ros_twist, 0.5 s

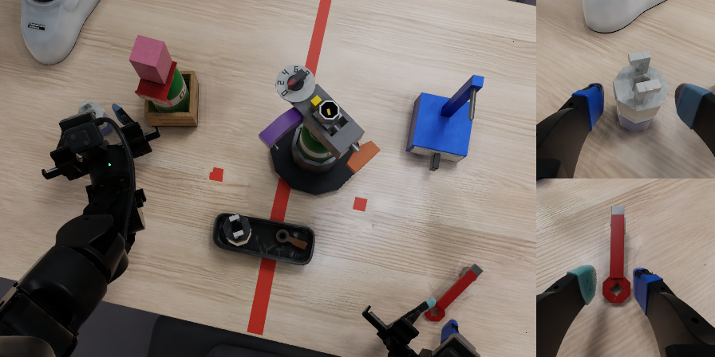R 138 -226 41, 73 -45 -51, -53 -85 -1, 32. L 320 311 40, 75 50 -44, 55 -84 -1, 54. Camera 128 11 821, 19 4 -98, 19 -98 0

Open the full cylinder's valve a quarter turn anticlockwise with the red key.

right_twist: {linear: {x: 0.000, y: 0.000, z: 0.000}, angular: {x: 0.00, y: 0.00, z: 0.00}}
right_gripper: {position: 0.032}
left_twist: {linear: {x: 0.002, y: 0.001, z: 0.000}, angular: {x: 0.00, y: 0.00, z: 0.01}}
left_gripper: {position: 0.056}
